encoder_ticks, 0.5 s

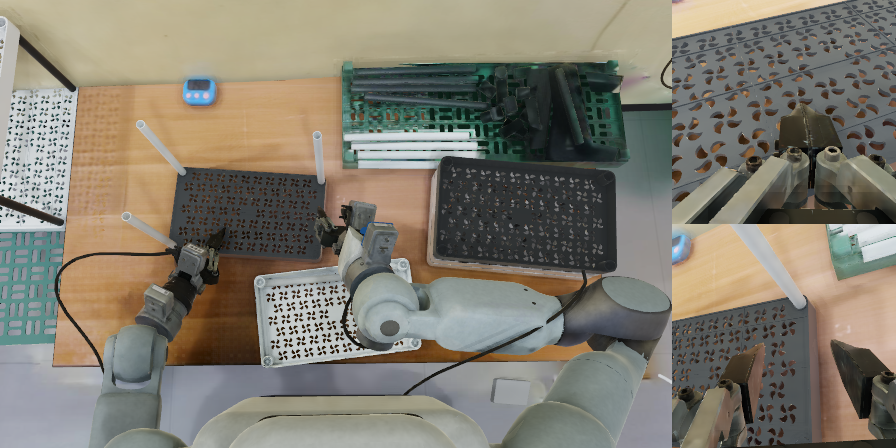R joints -22 52 -50 130 97 7 76, 399 9 118, 65 26 -71, -2 -93 -36, 46. L joints 102 -69 -42 -117 -11 14 26, 379 227 38, 80 -37 -47, -42 -91 -1, 0. Camera 154 3 1104, 22 0 -98, -1 -100 0
1800,2639,1479,3522,3151,2131,2911,46,3203,1261,1573,721,1919,2211,2342,0

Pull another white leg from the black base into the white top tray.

1892,2751,1400,3427,3064,1955,3012,47,3203,1261,1573,721,1919,2211,2342,0
